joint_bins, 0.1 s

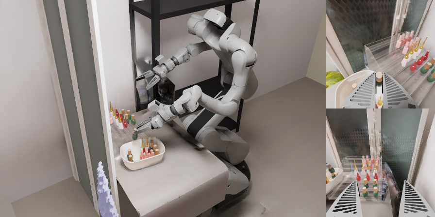R joints -127 4 7 -164 6 -17 5, 344 -264 223, 94 -2 -35, -3 -100 -2, 119. L joints 45 0 6 -126 47 65 -72, 577 66 170, 62 -51 -60, -63 -78 1, 16. Camera 1243 1311 1272, -46 -69 -56, -83 56 0

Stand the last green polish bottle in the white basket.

128 128 128 128 128 128 128 253 119 142 128 138 114 131 131 1
